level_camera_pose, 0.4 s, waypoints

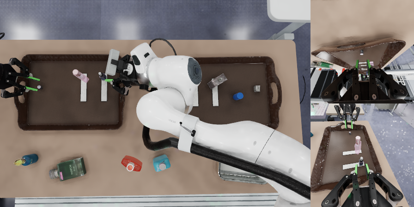R -139 783 178, -79 61 11, 13 0 99, 31. L -413 794 149, 57 82 -10, 18 -1 98, 32. Camera 854, 3 99 10, 100 -3 0
R465696295421561511513500599031 L397698287557582490518499598032

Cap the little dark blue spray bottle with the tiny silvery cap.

R465696295421561511514500599031 L396699287556582490518500598031
